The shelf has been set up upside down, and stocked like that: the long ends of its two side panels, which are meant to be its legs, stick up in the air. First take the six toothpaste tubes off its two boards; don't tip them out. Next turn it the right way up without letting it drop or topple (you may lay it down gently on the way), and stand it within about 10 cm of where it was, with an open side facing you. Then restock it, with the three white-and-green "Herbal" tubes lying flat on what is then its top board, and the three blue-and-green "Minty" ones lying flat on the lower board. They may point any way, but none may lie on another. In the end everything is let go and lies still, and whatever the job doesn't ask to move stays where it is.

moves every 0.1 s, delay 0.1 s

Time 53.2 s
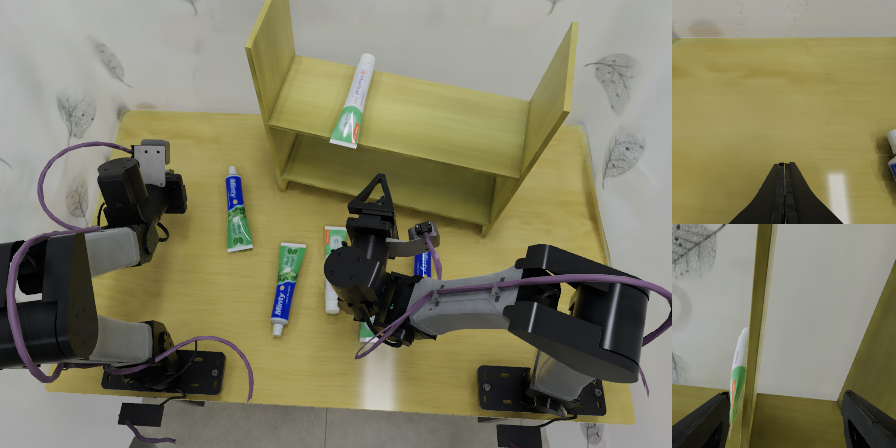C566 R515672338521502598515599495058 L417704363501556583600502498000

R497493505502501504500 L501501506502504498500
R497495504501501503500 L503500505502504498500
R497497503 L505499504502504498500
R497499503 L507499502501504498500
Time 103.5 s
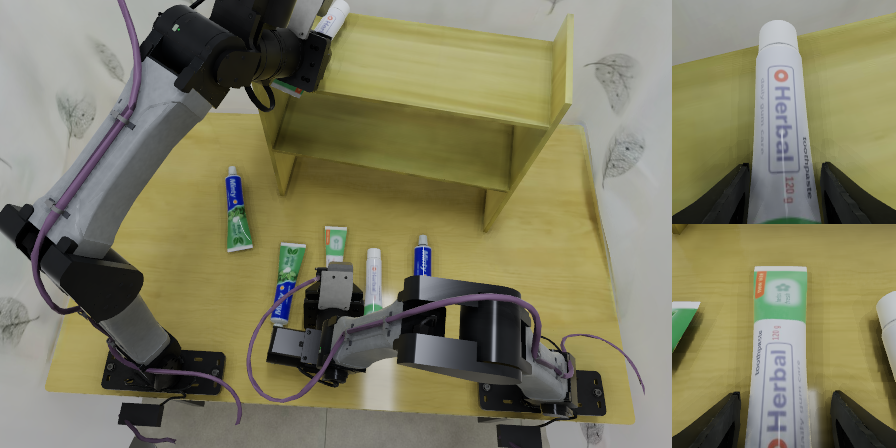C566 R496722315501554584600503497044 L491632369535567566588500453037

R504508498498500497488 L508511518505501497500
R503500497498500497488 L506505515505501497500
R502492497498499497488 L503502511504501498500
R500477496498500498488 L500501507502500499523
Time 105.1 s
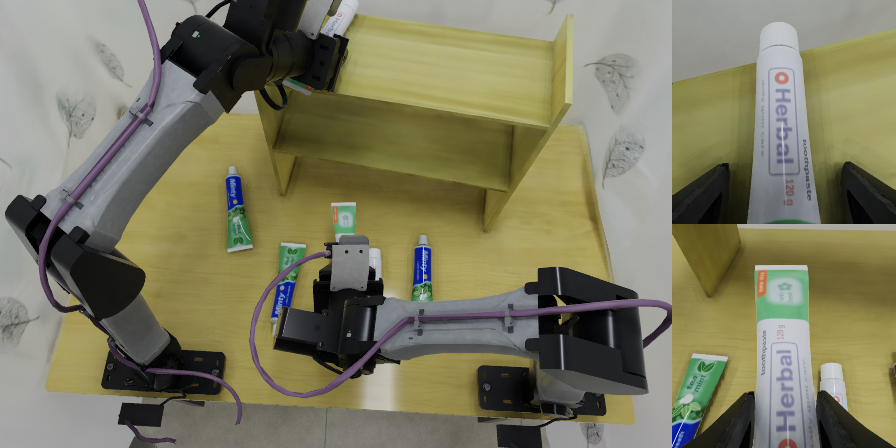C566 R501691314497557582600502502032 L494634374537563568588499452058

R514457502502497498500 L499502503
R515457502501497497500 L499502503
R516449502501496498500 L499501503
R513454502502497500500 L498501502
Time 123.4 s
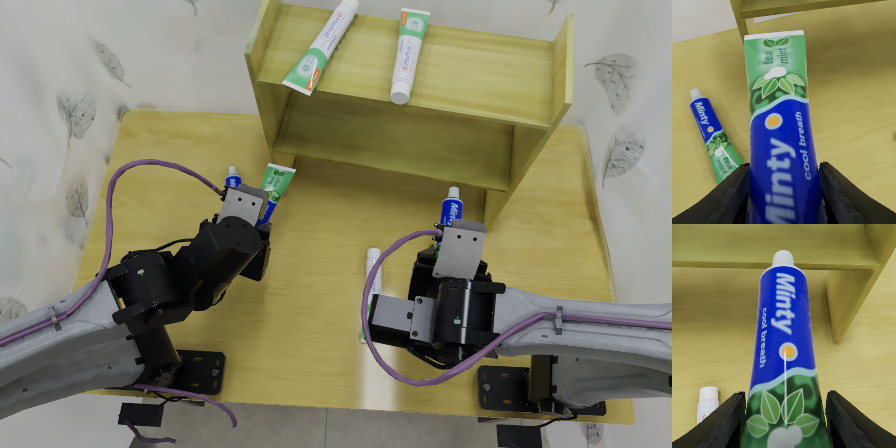C566 R539675312516557580598499482041 L466678325526561575594502466034

R500483504503502504500 L511475508507510492500
R499483505504502504500 L512474508507508491500
R499484505504501505500 L512474508507507491500
R499486505504501504500 L511475509507507491500
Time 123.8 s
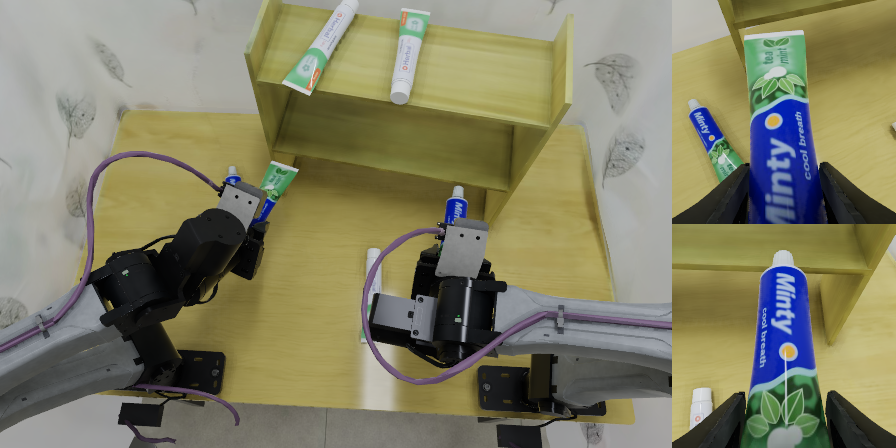C566 R541674311518557580598496481041 L465676325531561573591504458034

R499486505504501504500 L511475509507506490500
R498487505504501504500 L512476509507505490500
R498487505504501504500 L514478507506505490500
R498487505504501504500 L515479507506504491500
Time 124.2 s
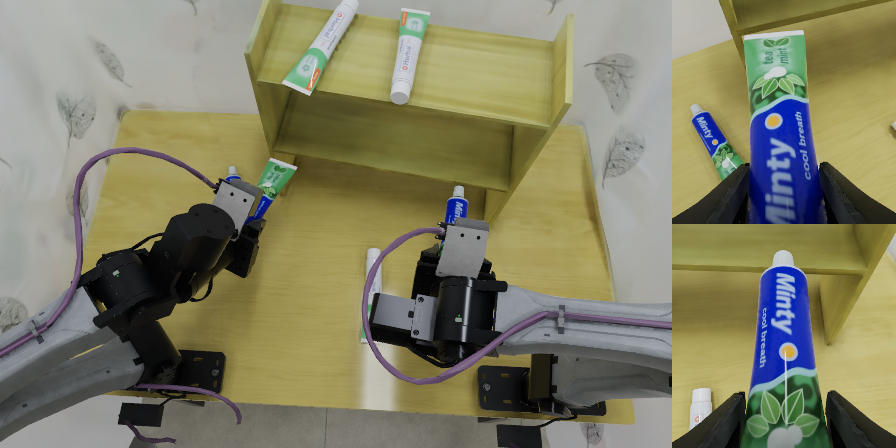C566 R541674311518557580598496481041 L464674326534560572589504455034

R498487505504501504500 L514479508506503491500
R498487505504501504500 L514479508506503491500
R498487504504501504500 L514479508506503490500
R499490503503501503500 L514479508506503490500
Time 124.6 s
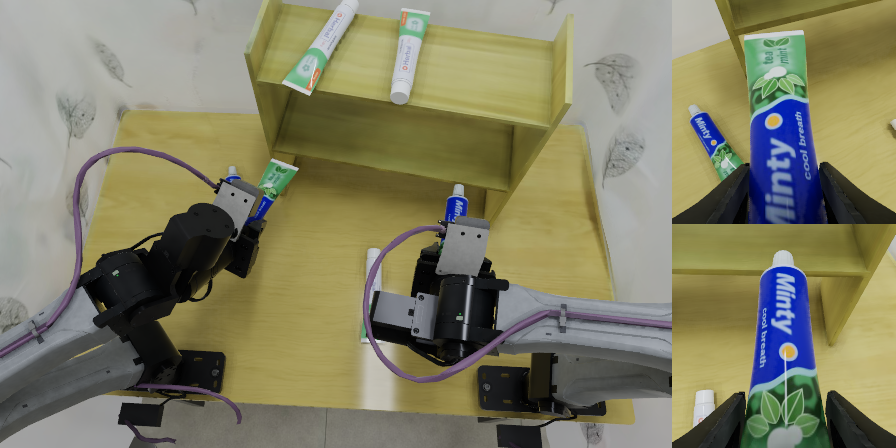C566 R540673312517557580598497480041 L465675326534561572589505454034

R500493503503500501500 L513479508506502490500
R501495503 L513478508506502490500
R501495503 L513478508506502490500
R501496502 L513478508506502490500
R500496502 L513478508506502490500
R500496502 L513478508507502490500
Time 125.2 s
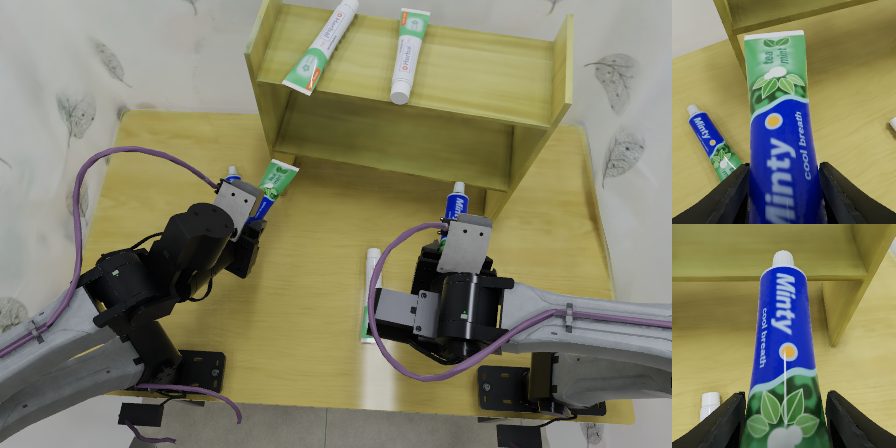C566 R540672312516557580598500480041 L465675326535561571588504454034

R501496503 L513478508507502491500
R501496503 L512479508507502492500
R500496502 L511482507506501493500
R500496502 L510482507506501493500
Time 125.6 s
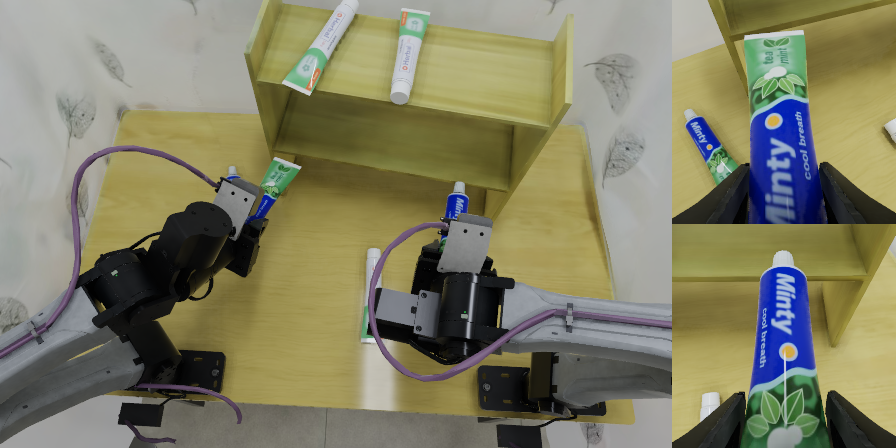C566 R540672312516557580598500480041 L465674326536559572588503453034

R500496502 L510482507505501493500
R500496502 L510482507505501493500
R500496502 L510482507505501493500
R500496502 L509483507505501493500
R500496503 L509483507505501493500
R500496503 L508484507505501494500
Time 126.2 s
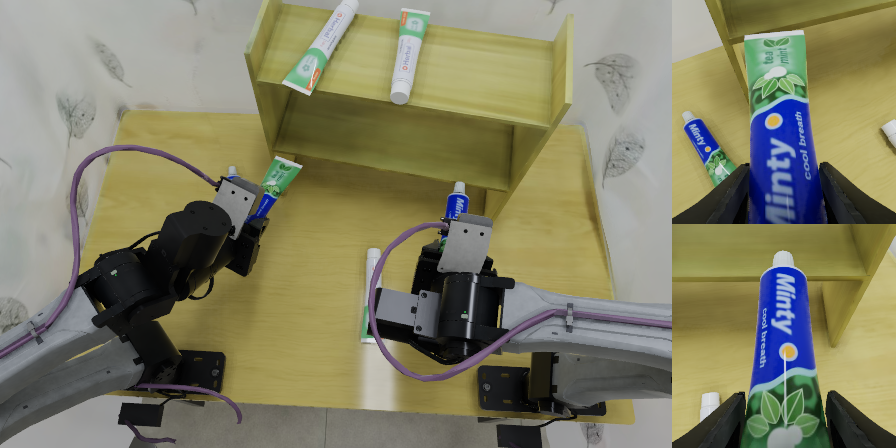C566 R540671312517557580598500480041 L466673326537559572588502452034

R500497502 L508486506505501494500
R500497502 L508486506505500495500
R500497502 L508487505505500495500
R500497502 L507487505504500495500
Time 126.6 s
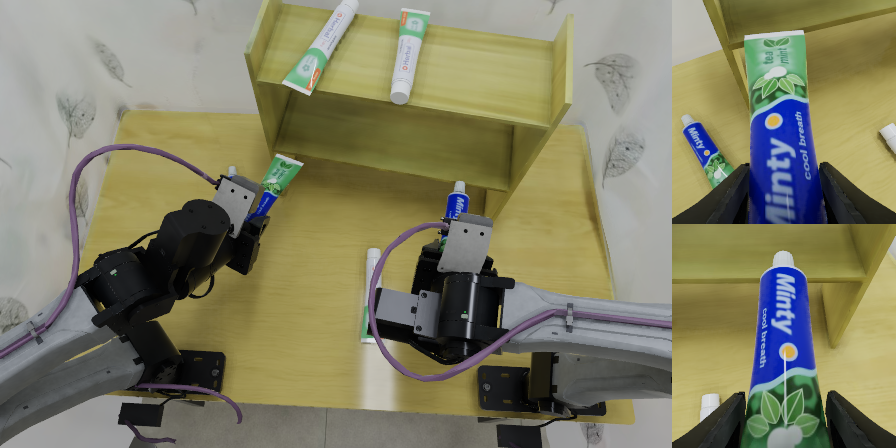C566 R540671312517557581598500480041 L466673326538558572588502452034

R500497502 L506487506504500495500
R500497504 L508486509504500495500
R501497506 L511484512504500495500
R502498512 L516482523505500495500
R502498517 L522482532505501495500
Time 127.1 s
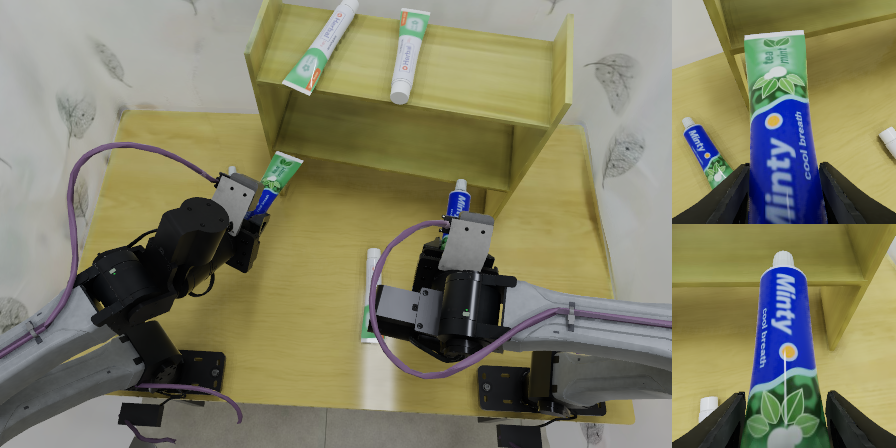C566 R541671313517556581598500479041 L467671328538557573588501453034

R502501525 L526486539505501495500
R502505530 L529487541505502494500
R502508535501497499500 L531488543506503494500
R498509538500496500500 L531484544508503492500
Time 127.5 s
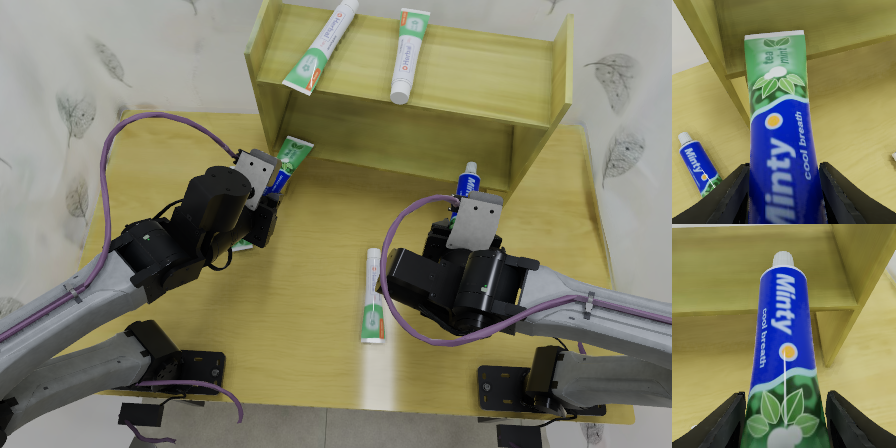C566 R545670321521555581597500476041 L472674338535561571589502454034

R495508540500494502500 L532483545508503492500
R492508541500493503500 L531484545508503493500
R490508542500492503500 L531484546508502493500
R489507543500492504500 L531485546508502493500
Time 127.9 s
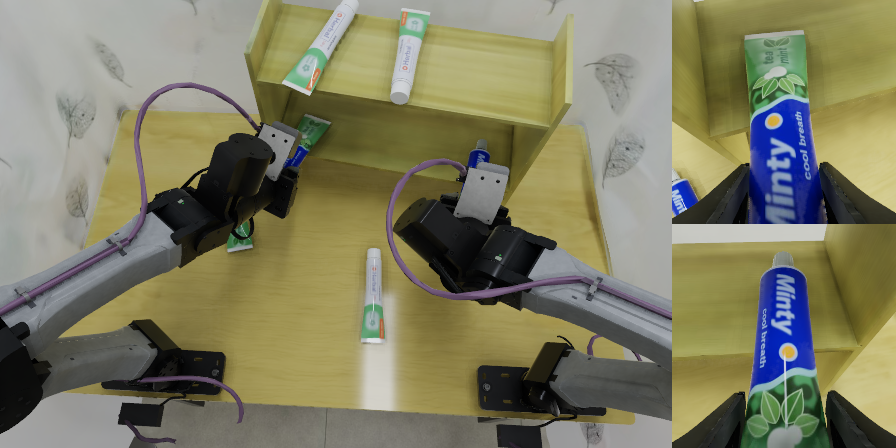C566 R550672333524555580596497473041 L479675350536560571589502454034

R488507545501491504500 L530487545508502494500
R488508546501491504500 L529489544507502494500
R488507546502491505500 L525494538507502494500
R487506546502492505500 L521499533506502495500
